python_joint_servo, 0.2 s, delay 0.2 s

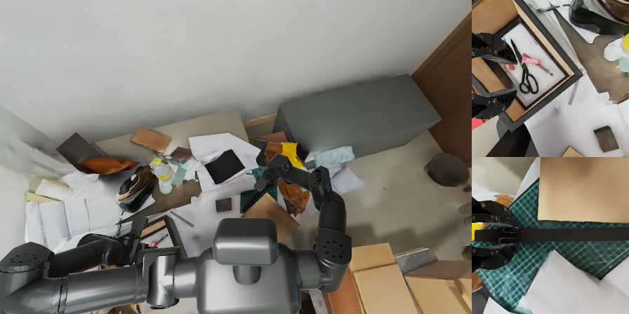R joints -62 -24 109 -53 12 -3 47, 452 -194 25, 1 -1 -100, 74 67 0, 30. L joints -11 126 -69 -144 91 18 13, 112 419 257, 8 -3 -100, -29 -96 0, 46. Camera 28 21 1394, 41 -2 -91, -6 -100 -1
right.servo_j([-1.084, -0.424, 1.898, -0.933, 0.202, -0.054, 0.820])
right.gripper.move(0.030)
left.servo_j([-0.200, 2.207, -1.213, -2.506, 1.583, 0.316, 0.233])
left.gripper.move(0.046)

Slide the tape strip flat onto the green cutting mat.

right.servo_j([-1.069, -0.350, 1.895, -0.779, 0.195, -0.145, 0.803])
right.gripper.move(0.017)
